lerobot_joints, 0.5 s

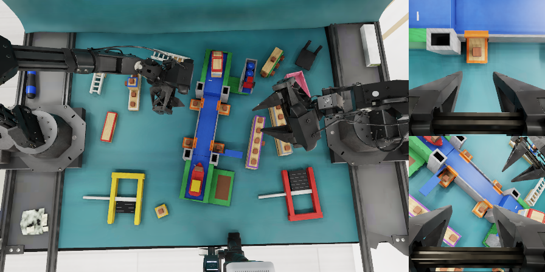R joints 0 -31 52 -2 21 -32, 0 -135 202, 0 74 -67, 82 38 43, 51. L joints 24 9 34 -39 27 66, 111 68 59, -9 -49 -87, -98 18 0, 38. Camera -164 7 800, 21 0 -98, -2 -100 0
{"right_j1.pos": -0.4, "right_j2.pos": -30.6, "right_j3.pos": 52.1, "right_j4.pos": -2.2, "right_j5.pos": 20.5, "right_j6.pos": -32.4, "right_grip.pos": 80, "left_j1.pos": 23.5, "left_j2.pos": 9.2, "left_j3.pos": 34.0, "left_j4.pos": -39.0, "left_j5.pos": 26.6, "left_j6.pos": 66.5, "left_grip.pos": 60}

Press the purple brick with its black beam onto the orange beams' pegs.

{"right_j1.pos": 0.7, "right_j2.pos": -10.5, "right_j3.pos": 36.5, "right_j4.pos": -0.2, "right_j5.pos": 50.0, "right_j6.pos": -63.3, "right_grip.pos": 78, "left_j1.pos": 23.5, "left_j2.pos": 9.2, "left_j3.pos": 34.0, "left_j4.pos": -39.0, "left_j5.pos": 26.6, "left_j6.pos": 66.5, "left_grip.pos": 58}
